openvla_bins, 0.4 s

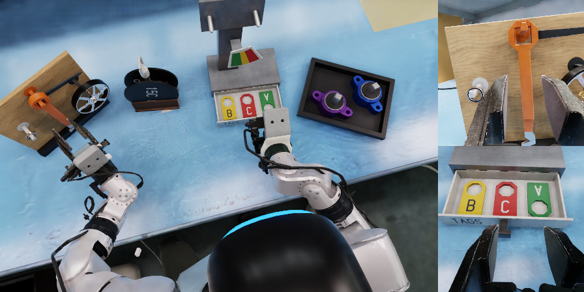R 103 -48 699, -13 -60 79, 99 -15 5, 40. L -311 -35 614, -65 -75 -10, 70 -65 29, 28. Camera 720, 0 -28 -96

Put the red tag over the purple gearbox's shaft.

133 93 127 101 125 123 129 128 128 128 128 128 128 89
